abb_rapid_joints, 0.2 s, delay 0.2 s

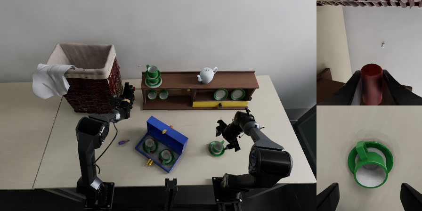R joints -9 84 -40 8 57 57, 208 -305 98, -5 16 -99, -95 -31 0, 72. L joints -21 119 -62 -23 -34 -77, 526 162 150, 95 -9 -31, 31 -2 95, 23. Camera -158 4 998, 55 0 -83, -3 -100 -3
T_ROB_R: MoveAbsJ [-8.9,83.7,-40.5,8.1,56.6,56.8], vmax, fine, tool0;
T_ROB_R: g_MoveTo 71.6;
T_ROB_L: MoveAbsJ [-20.5,118.5,-62.1,-23.0,-34.0,-76.7], vmax, fine, tool0;
T_ROB_L: g_MoveTo 22.6;

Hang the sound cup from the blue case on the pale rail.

T_ROB_R: MoveAbsJ [-7.6,88.2,-34.7,9.3,46.3,57.5], vmax, fine, tool0;
T_ROB_R: g_MoveTo 72.3;
T_ROB_L: MoveAbsJ [-19.7,118.4,-61.3,-24.2,-35.3,-76.1], vmax, fine, tool0;
T_ROB_L: g_MoveTo 12.2;
